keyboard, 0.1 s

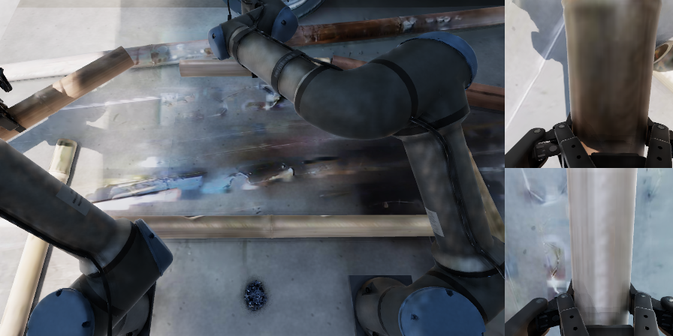R 11 738 690, 0 100 -1, -2 1 100, 52. L -758 732 462, 1 100 0, 66 -1 -75, 67. Camera 848, 0 92 38, 100 0 0

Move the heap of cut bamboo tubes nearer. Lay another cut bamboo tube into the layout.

R> x40 L> a1 r2 x40
